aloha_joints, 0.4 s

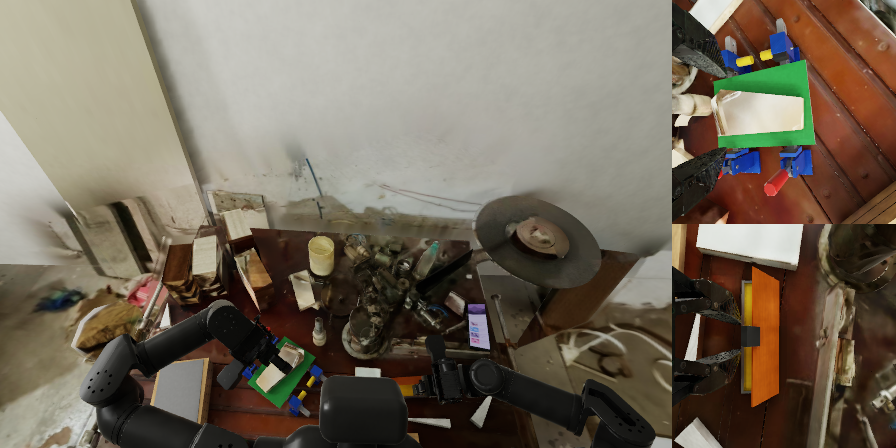R joints -95 -81 113 -141 -138 29 -64, 279 -234 71, 21 3 -98, 13 -99 0, 34. L joints -97 77 -92 -128 -44 -69 -48, 319 237 136, 19 -15 -97, 59 81 -1, 84. Camera -92 34 1226, 68 4 -74, 7 -100 1
[-1.698, 1.347, -1.613, -2.239, -0.762, -1.213, -0.835, 0.89, -1.664, -1.420, 1.980, -2.466, -2.411, 0.513, -1.120, 0.36]

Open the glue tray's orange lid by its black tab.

[-1.698, 1.347, -1.613, -2.239, -0.762, -1.213, -0.835, 0.89, -1.663, -1.412, 1.981, -2.460, -2.420, 0.513, -1.123, 0.13]
